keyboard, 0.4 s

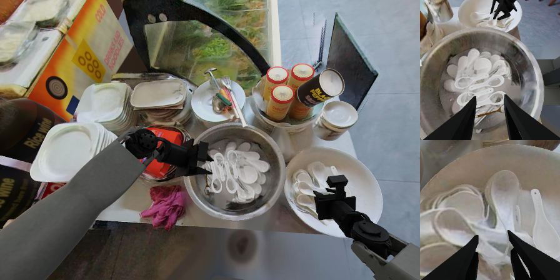R 284 682 113, -6 75 66, 100 0 9, 38. L -77 533 173, 70 71 -8, -13 1 -99, 39. Base. Camera 737, -12 89 44, 99 14 0

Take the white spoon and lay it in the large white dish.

R> f14 s1 x7 L> a3 s1
